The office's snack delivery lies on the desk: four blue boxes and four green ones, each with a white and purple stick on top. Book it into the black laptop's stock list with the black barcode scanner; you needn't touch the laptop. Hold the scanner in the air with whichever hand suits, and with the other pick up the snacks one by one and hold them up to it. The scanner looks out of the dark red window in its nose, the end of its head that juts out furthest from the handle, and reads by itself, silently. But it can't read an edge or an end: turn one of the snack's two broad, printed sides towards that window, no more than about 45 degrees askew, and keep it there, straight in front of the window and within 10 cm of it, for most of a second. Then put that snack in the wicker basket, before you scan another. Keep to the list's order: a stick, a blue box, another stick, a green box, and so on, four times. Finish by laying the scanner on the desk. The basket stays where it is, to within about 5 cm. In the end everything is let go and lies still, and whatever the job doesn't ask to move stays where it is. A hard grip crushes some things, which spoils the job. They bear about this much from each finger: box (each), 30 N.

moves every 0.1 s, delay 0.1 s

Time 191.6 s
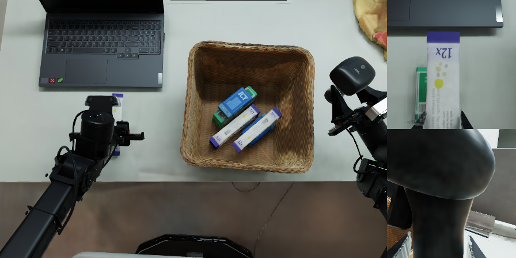C578 R580670318448484584585497552046 L453700302508581558600494494027

L554450499512515492490
L555453500512514492490
L556453501513514492490
L560455501514514491490
L561457501515514491490
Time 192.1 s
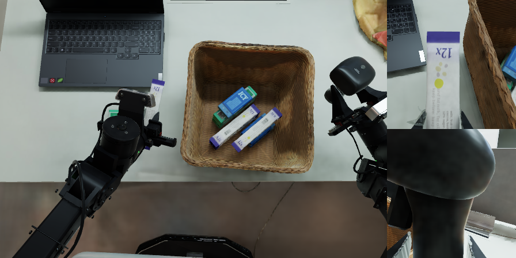C578 R580670318448484584585497552046 L479676301532565569594486470027

L565464501515514491490
L567466502516513491490
L569470502517512491490
L569471502518511491490
L570473503518510491490
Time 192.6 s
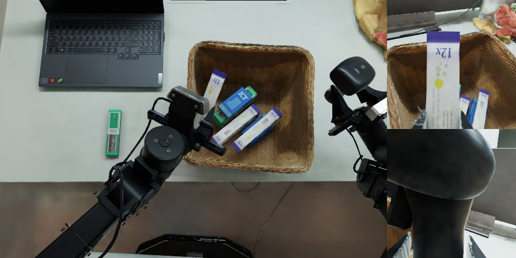C578 R580670318448484584585497552046 L511660300555541573583482447027

L570474503518510491490
L570476502518510490490
L570476501518509490490
L565477500518509491490
L560479499517508492490
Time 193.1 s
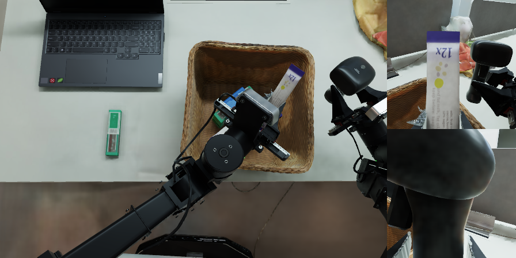C578 R580670318448484584585497552046 L545650299571513570571485431027

L546483500513507494490
L535487499510506495490
L518492499506504498490
L507496499504502499490
L502498499
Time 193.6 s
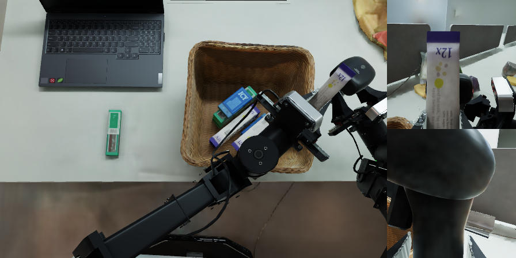C578 R580670318448484584585497552046 L561645298576497565565490424027

L502499499
L502500499
L502501499
L502501499
hold
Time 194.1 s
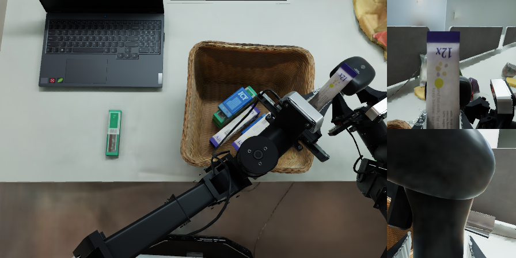C578 R580670318448484584585497552046 L562644298576496565564491424027

hold
hold
hold
L491510499495501504490
L482520497490502509490
L472531495484503514490
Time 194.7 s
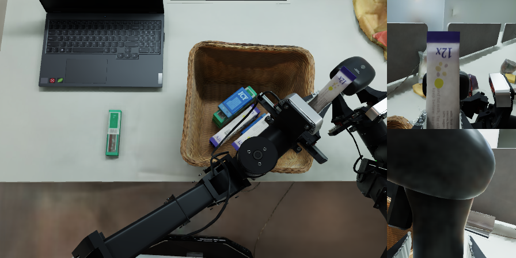C578 R580670318448484584585497552046 L561648297578501563563491423027

L464535497480503517490
L467543499477504519490
L472549499475504521490
L481552500475504523490
L487551502476505523490
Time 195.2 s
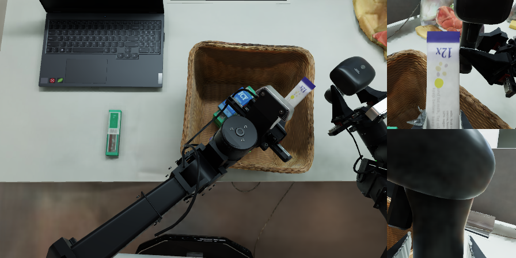C578 R580670318448484584585497552046 L547665298575540553562486423027

L491560502476505525490
L493565500476505525490
L494566495479505523490
L494567491482505521490
L494559490488503516490
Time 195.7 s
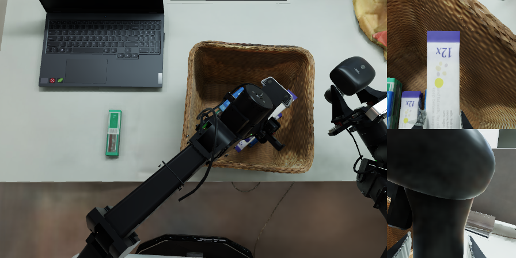C578 R580670318448484584585497552046 L546692301556577530562484423027

L495549491492502511490
L497532495497501505490
L499522498
L499510500500500501514
L499498501501500500512
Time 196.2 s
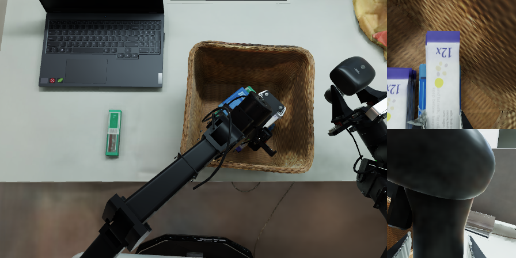C578 R580670318448484584585497552046 L544711298547586521562484423028

L498498499500500501508
L498498499
L498498499
L497500498
L497502498
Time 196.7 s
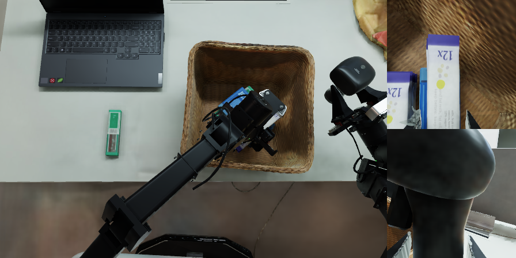C578 R580670318448484584585497552046 L544710299547585521562485423038

L498501499
hold
hold
hold
hold
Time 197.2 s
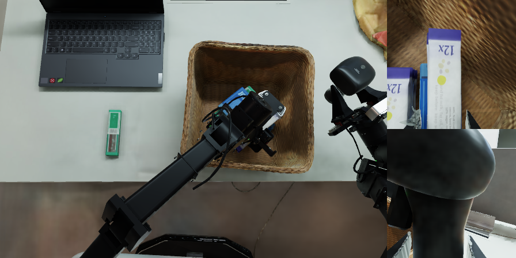C578 R580670318448484584585497552046 L544711298546586521562485423038

L496483500501499500500
L493467499501497500500
L479450498501493500500
L466442497501490501500
L454445496501487501500
L445452498501485502500
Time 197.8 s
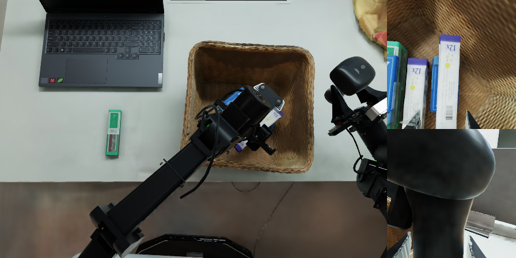C578 R580670318448484584585497552046 L536692297544586526567487427038

L439462498501484502500
L437468497501484503500
L434477497501483502500
L431485497501482502500
L430499499501482502519
